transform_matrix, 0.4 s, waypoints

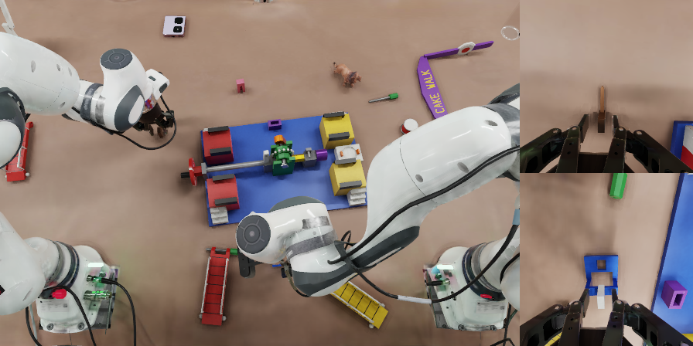R 49 -57 53, 5 -26 -97, 99 15 1, 35. L 423 341 29, 0 0 -100, 15 -99 0, 37. Camera -94 15 1027, 35 1 -94, 1 -100 -1
right matrix: -0.142 0.989 0.046 0.049 0.955 0.149 -0.258 -0.057 -0.261 0.007 -0.965 0.053; gripper: 0.035
left matrix: 0.989 0.149 -0.004 0.423 0.149 -0.989 0.003 0.341 -0.003 -0.004 -1.000 0.029; gripper: 0.037

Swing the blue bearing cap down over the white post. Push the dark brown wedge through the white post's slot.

right matrix: -0.140 0.989 0.044 0.049 0.955 0.147 -0.259 -0.058 -0.263 0.005 -0.965 0.053; gripper: 0.000
left matrix: 0.988 0.154 0.004 0.423 0.154 -0.988 0.001 0.341 0.004 0.000 -1.000 0.030; gripper: 0.000
